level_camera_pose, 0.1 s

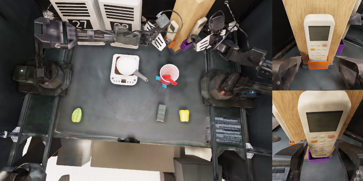R 295 664 471, -41 48 78, 89 1 46, 45. L 162 706 481, 73 53 43, 51 -1 -86, 68. Camera 873, 1 97 26, 100 -1 0
R574666368459548578589501546045 L540676370573553543551499414068

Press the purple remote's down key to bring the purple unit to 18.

R573663368457546578588502547000 L540676370573553543551499414069
